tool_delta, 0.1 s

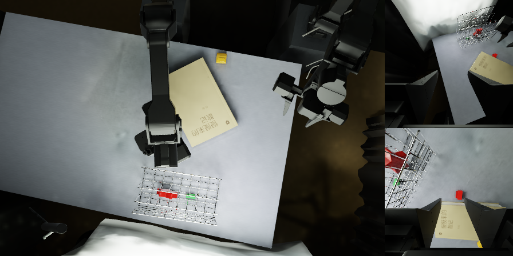R -65 1137 40, -2 100 -8, -46 6 89, 47. L 275 995 79, -27 75 -60, -88 5 47, 60. Camera 1239, 1 100 5, 100 -1 0

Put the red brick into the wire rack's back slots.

R488521519490493508499 L500500500500500500499
